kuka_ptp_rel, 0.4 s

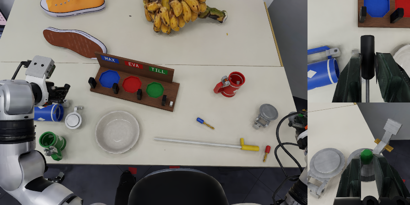R joints -2 -45 -49 -11 31 65 16, 251 -438 98, 78 -34 -52, -37 -93 5, 15. L joints -78 73 -37 27 -25 78 -64, 350 284 161, 47 -24 -85, -31 -95 9, 15. Camera 79 30 678, 39 -2 -92, -5 -100 0

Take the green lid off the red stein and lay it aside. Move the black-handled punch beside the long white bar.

R: PTP_REL {A1 12.09, A2 -0.70, A3 -2.09, A4 7.55, A5 -0.38, A6 -14.87, A7 18.13}
R: GRIP(0.0)
L: PTP_REL {A1 -4.20, A2 -4.33, A3 -2.70, A4 -5.94, A5 0.04, A6 1.23, A7 -1.87}
L: GRIP(0.0)
